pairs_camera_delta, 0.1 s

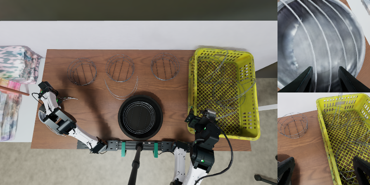R 322 108 754, 25 -64 73, 95 29 -8, 90. L -634 102 1053, -47 50 73, -82 -55 -15, 39. Camera 1102, -1 -22 -98

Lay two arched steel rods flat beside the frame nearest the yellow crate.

R: position x=+0 y=+0 z=+0 rotation rx=+0.0 ry=+0.0 rz=+0.1 grip=+1 | L: position x=+3 y=+4 z=+6 rotation rx=-1.0 ry=+1.4 rz=+0.6 grip=+1
